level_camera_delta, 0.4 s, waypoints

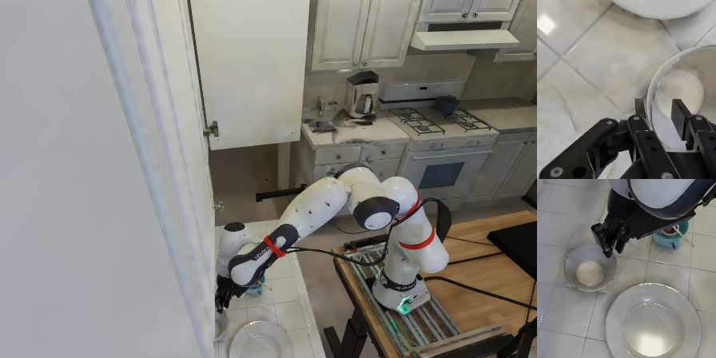R -167 1004 562, -17 95 -27, -54 -32 -78, 31. Camera 1082, 0 60 80, 100 0 0

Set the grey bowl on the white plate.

R493524497501500501500
